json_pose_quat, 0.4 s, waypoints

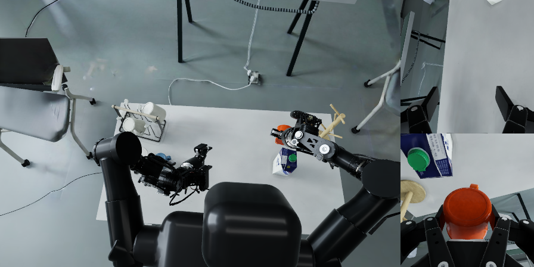R 441 -257 240, 43 -3 -90, 27 96 9, 63. L 361 35 185, 60 -49 -64, -74 -4 -67, 79. Camera -9 49 1222, 42 3 -91, 5 -100 -1
{"right": {"position": [0.441, -0.257, 0.240], "rotation": [0.219, 0.145, 0.965, 0.016], "gripper": 0.063}, "left": {"position": [0.361, 0.035, 0.185], "rotation": [0.076, -0.587, 0.688, -0.419], "gripper": 0.079}}

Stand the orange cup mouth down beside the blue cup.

{"right": {"position": [0.430, -0.157, 0.203], "rotation": [0.116, 0.321, 0.923, 0.179], "gripper": 0.022}, "left": {"position": [0.370, 0.022, 0.178], "rotation": [0.071, -0.597, 0.668, -0.439], "gripper": 0.080}}
